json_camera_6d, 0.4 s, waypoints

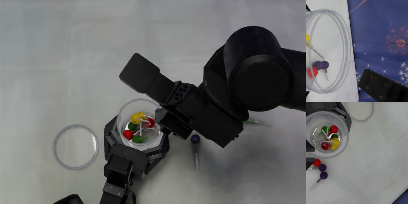R 24 16 736, -25 1 97, 54 -83 15, 10. L -20 43 834, 32 -84 44, 94 32 -9, 99. Camera 862, 0 -29 -96
{"right": {"position": [0.024, 0.016, 0.736], "rotation": [-0.801, -0.563, -0.203, 0.543, -0.826, 0.148], "gripper": 0.010}, "left": {"position": [-0.020, 0.043, 0.834], "rotation": [0.060, -0.443, -0.895, 0.945, 0.315, -0.092], "gripper": 0.099}}

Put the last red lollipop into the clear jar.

{"right": {"position": [0.116, 0.041, 0.823], "rotation": [-0.759, -0.491, -0.427, 0.416, -0.871, 0.261], "gripper": 0.010}, "left": {"position": [-0.020, 0.042, 0.834], "rotation": [0.060, -0.442, -0.895, 0.945, 0.315, -0.092], "gripper": 0.079}}
